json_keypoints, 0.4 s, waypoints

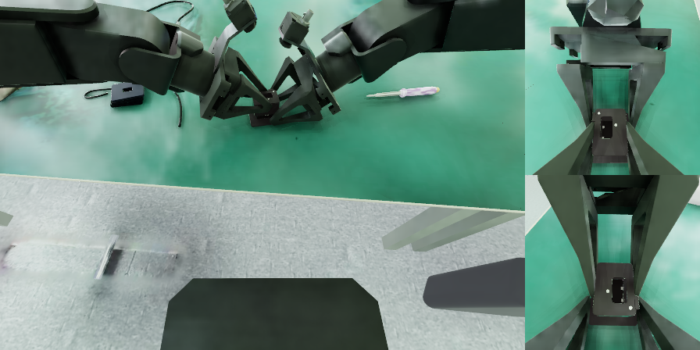R 507 7 13, -14 80 -59, 98 18 1, 45. L 504 27 36, 13 -81 -57, -99 -17 2, 29. Base. Camera 218 25 292, 50 1 -86, 0 -100 -1
{"right": {"points": [523.9, -88.3, 83.1, 474.8, 1.4, 12.6, 538.4, 13.1, 12.9]}, "left": {"points": [488.3, 124.8, 103.8, 479.8, 22.9, 36.3, 528.1, 31.3, 35.4]}, "base": [0.0, 0.0, 0.000]}

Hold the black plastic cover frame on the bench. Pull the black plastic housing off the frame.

{"right": {"points": [524.0, -88.4, 83.0, 482.3, 2.7, 12.4, 531.2, 11.7, 12.7]}, "left": {"points": [489.0, 123.8, 113.4, 488.2, 22.8, 46.4, 521.4, 28.5, 45.8]}}
